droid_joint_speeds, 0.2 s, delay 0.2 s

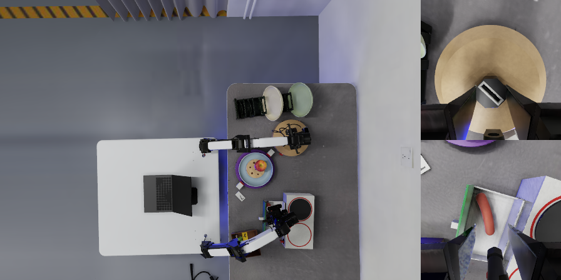R joints 29 127 127 -85 -4 -76, 391 -83 131, 2 11 -99, 97 23 5, 45. L joints 4 131 123 -68 -3 -12, 502 333 96, 23 7 -97, 27 -96 -1, 40. Camera 63 333 2005, -1 0 -100, 100 -2 -1

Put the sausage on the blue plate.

[0.06, -0.12, -0.38, 0.25, 0.08, -0.15, 0.50, 0.00, -0.03, -0.01, 0.03, 0.00, 0.00, 1.00]
